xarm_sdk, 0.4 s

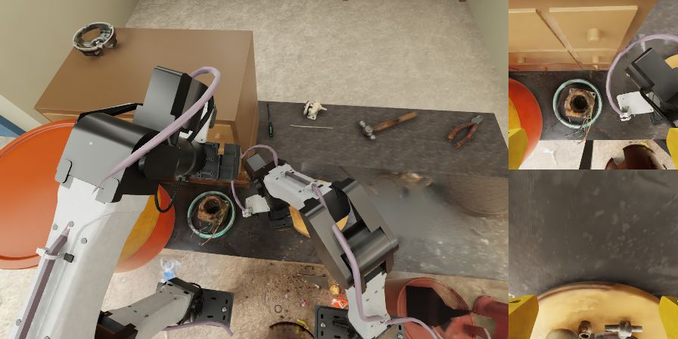R 287 1 52, 1 -15 -99, 97 26 -3, 81. L 272 161 384, 47 2 -88, 1 -100 -2, 94. Camera 56 9 795, 44 11 -89, 13 -99 -6
right.set_servo_cartesian([287.3, 1.0, 51.9, -178.4, 8.7, 105.4])
right.set_gripper_position(730)
left.set_servo_cartesian([271.6, 160.8, 383.7, -178.8, -27.9, -0.2])
left.set_gripper_position(850)

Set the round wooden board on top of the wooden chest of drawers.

right.set_servo_cartesian([287.8, -1.3, 43.0, -178.5, 8.8, 105.4])
right.set_gripper_position(721)
left.set_servo_cartesian([271.6, 160.8, 383.8, -178.8, -27.9, -0.2])
